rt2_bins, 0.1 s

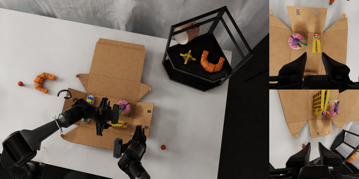R 233 -171 128, 45 -15 -88, 89 15 43, 26. L 293 -13 91, 4 -35 -94, -100 -8 -2, 50. Camera 122 -165 1272, 27 6 -96, 21 -98 0

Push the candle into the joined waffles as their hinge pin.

0 127 125 129 135 129 118 185 128 125 119 128 129 129 129
